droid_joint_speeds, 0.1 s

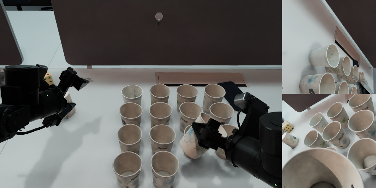R joints 32 52 36 -5 5 41, 298 -131 190, 81 42 -40, 11 -79 -60, 67. L joints -10 85 55 6 15 -57, 445 178 173, 81 -41 -43, 17 -54 82, 81. Camera -34 11 583, 76 0 -65, 0 -100 0

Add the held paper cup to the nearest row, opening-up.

[-0.06, 0.09, -0.65, 0.67, -0.05, -1.64, 0.35, 0.70, 0.47, 0.07, 0.28, 0.65, 2.08, 0.07]
